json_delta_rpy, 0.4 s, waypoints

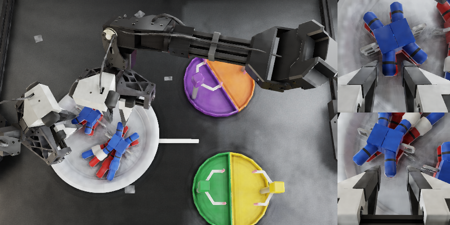R 37 111 67, -56 8 -82, 27 96 -9, 27. L 43 210 37, 35 -54 -76, -84 -55 0, 23. Camera -160 2 802, 28 0 -96, 0 -100 0

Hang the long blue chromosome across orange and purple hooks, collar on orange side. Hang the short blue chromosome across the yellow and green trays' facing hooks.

{"right": {"position": {"x": -4.7, "y": -3.4, "z": -15.4}, "rotation": {"roll": -1.1, "pitch": 0.2, "yaw": 0.6}, "grip": 0.41}, "left": {"rotation": {"roll": 0.1, "pitch": 0.0, "yaw": 0.0}, "grip": 0.35}}
